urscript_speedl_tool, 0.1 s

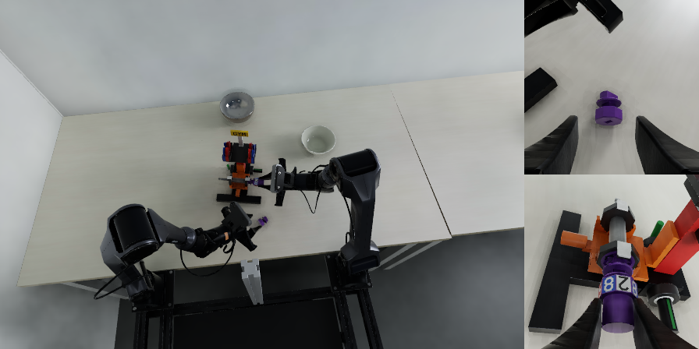R -10 940 473, -84 49 23, 10 -29 95, 22. L -43 944 325, 61 65 46, 60 1 -80, 43. Camera 998, -1 88 47, 100 1 0

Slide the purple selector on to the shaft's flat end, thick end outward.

speedl(in_tool([0.000, 0.000, 0.000, 0.00, 0.00, 0.00]), a=5) # right
rq_move(255) # right
speedl(in_tool([-0.020, 0.000, 0.055, -0.07, 0.03, -0.05]), a=5) # left
rq_move(141) # left
